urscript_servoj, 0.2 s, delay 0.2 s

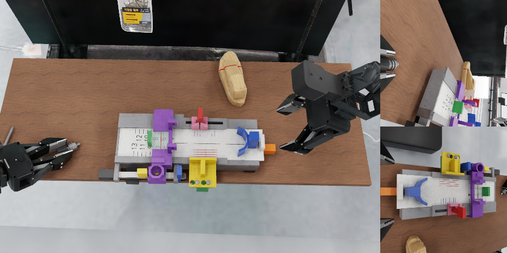R joints -62 -53 81 -86 -28 15 58, 484 -190 217, -2 58 -82, 100 4 1, 71. L joints -49 54 -112 -63 72 -43 -25, 459 264 110, 55 -75 -37, -80 -59 1, 24. Camera 144 -27 936, 42 2 -91, 5 -100 0
servoj([-1.0854, -0.9204, 1.4077, -1.5091, -0.4923, 0.2661, 1.0174]) # right
rq_move(85) # right
servoj([-0.8483, 0.9441, -1.9606, -1.0914, 1.2592, -0.7455, -0.4361]) # left
rq_move(198) # left

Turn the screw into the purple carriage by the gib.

rq_move(87) # right
servoj([-0.8943, 1.0022, -1.9669, -1.1878, 1.2281, -0.7056, -0.4072]) # left
rq_move(255) # left
